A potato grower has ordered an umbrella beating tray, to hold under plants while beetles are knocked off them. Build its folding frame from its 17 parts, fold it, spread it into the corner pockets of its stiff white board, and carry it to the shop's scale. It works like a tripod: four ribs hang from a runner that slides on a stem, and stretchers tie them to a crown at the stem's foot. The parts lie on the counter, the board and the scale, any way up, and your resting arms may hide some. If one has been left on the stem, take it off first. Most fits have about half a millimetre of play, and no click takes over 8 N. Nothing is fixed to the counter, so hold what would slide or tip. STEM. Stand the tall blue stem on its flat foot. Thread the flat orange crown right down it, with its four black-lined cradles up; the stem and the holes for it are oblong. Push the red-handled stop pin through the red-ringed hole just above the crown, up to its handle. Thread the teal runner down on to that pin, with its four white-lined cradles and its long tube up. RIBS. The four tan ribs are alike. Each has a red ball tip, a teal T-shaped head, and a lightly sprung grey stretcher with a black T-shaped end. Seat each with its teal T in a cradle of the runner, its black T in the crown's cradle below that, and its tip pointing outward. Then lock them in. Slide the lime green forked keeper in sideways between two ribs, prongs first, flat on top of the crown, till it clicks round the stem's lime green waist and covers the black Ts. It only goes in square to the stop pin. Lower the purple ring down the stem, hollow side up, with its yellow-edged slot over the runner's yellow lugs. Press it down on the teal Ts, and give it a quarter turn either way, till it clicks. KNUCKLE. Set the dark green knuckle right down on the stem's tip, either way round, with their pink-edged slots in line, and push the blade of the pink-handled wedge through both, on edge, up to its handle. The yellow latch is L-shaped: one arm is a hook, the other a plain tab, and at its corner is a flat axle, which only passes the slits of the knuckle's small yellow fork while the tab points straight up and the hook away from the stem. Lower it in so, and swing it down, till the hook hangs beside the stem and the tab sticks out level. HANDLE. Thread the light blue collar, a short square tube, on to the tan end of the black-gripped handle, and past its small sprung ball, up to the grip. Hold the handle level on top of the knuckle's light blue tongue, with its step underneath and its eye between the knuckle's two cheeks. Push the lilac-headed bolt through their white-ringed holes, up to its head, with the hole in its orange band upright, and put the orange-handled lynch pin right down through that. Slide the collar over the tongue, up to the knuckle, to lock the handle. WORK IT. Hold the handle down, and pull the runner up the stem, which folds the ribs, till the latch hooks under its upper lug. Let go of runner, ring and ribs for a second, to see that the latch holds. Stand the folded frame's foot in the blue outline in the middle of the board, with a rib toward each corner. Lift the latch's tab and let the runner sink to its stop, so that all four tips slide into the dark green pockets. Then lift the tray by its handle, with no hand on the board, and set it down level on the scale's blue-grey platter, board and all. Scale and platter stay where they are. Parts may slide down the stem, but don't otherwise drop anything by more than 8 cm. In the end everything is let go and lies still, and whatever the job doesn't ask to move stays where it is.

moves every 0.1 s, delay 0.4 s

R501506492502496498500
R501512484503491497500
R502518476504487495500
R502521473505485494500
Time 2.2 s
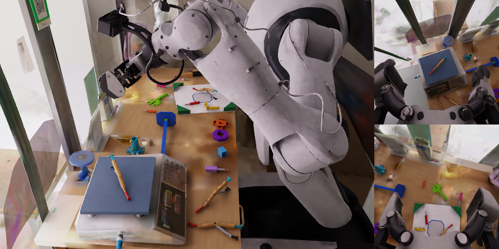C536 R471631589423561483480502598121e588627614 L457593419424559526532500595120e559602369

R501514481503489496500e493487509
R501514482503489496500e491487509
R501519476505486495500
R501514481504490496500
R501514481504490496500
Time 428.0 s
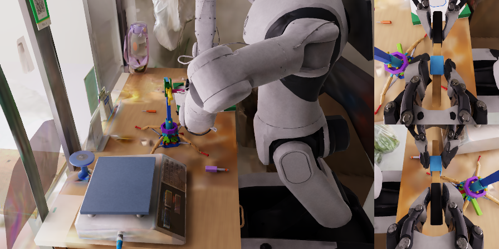C536 R513670511491554416401499510020e523559586 L513671502507553585600498493024e517580394

R502491489497499501490 L504488511504501500490
R502491489497498501490 L504488510504502500490
R503491489496498500490 L505488510504502500490
R502491489496498500490 L504488511504502500490
R502491489496498501490 L504488511504501500490
R502491489497499501490 L504488510504501501490
R502491489497499501490 L504488510504502501490
R503491489496498500490 L505488510504502500490
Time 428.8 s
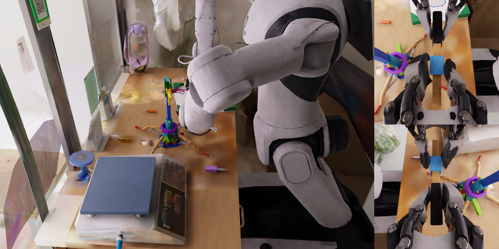C536 R513670510491554416401499510020e523559586 L513671502507553585600498493024e516580394

R502491489496498500490 L504488510504502500490
R502491489496498500490 L504488510504502500490
R502491489497499501490 L504488510504501500490
R501491489497499501490 L504488510504501500490
R502492489496498500490 L504488510504502500490
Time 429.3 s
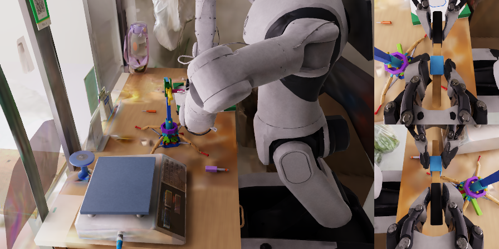C536 R513670510491554416401499510020e523559586 L513671502507553585600498493024e517580394

R502492489496498500490 L504489510504502500490
R502492489497499501490 L504489510504501500490
R502491489497499501490 L504488511504501500490
R503491489497498500490 L504488510504502500490
R502491489497498500490 L504488510504502500490
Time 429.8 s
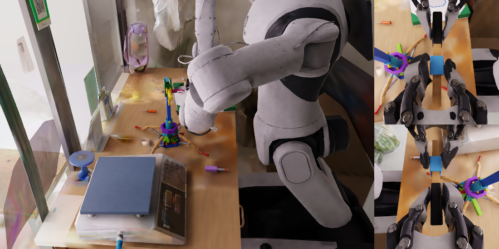C536 R513670510491554416401499510020e523559586 L513671502507553585600498493024e517580394

R502491489496498501490 L504488510504501500490
R501492489496498501490 L503489510504501500490
R502492489497499501490 L504489510504501500490
R502491490497499500490 L504488510504502500490
R502491490497498500490 L504488510504502500490
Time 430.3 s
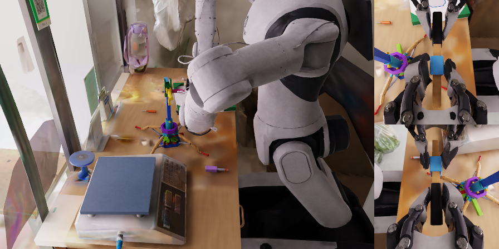C536 R513670510491554416401499510020e523559586 L513671502507553585600498493024e517580394

R501492490497498501490 L503489510504501500490
R501492490497499501490 L503489510504501500490
R501492490496499501490 L503489510504501500490
R502492490496498501490 L504489510504502500490
R502492490497498501490 L504489510504502500490
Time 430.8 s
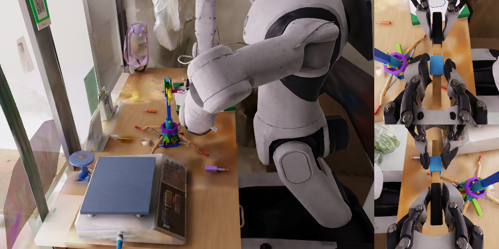C536 R513669510491554416401499510020e523559586 L513671502507553585600498493024e517580394

R501492490497499500490 L503489510504501500490
R501492490497499500490 L503489510504501500490
R502492490497499501490 L503489510503501500490
R502492490497498501490 L503489510503501500490
R502492490497498500490 L504489509504502500490
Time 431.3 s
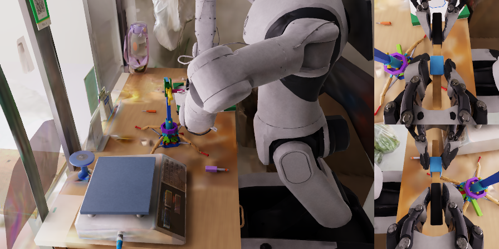C536 R513669510491553416401499510020e523559586 L513671502507552585600498493024e517580394

R502492490497498500490 L504489509504502501490
R501492490497499501490 L503489510504501501490
R501492491497499501490 L503490509503501500490
R502492491497498500490 L504490509503501500490
R502492491497498500490 L504490509503502500490
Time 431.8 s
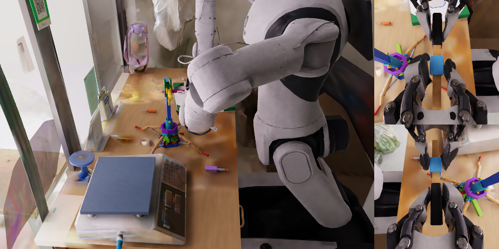C536 R513669510491553416401499510020e523559586 L513671502507552585600498493024e517580394

R502493491497499501490 L503490509504502500490
R501493491497499501490 L503490509504501500490
R502493491497499500490 L503490509503501500490
R502493491497499500490 L503490509503501500490
R502493491497499500490 L503490508503501500490
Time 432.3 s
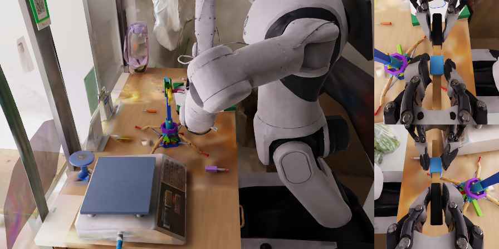C536 R513669510491553416401499510020e523559586 L513671503507552585600498493024e516580394

R502493491497499500490 L503490508503502500490
R502493491 L503491508503502500490
R501493492 L503491508503501500490
R501494492 L503491508503501500490
R502494493 L503492507503501500490
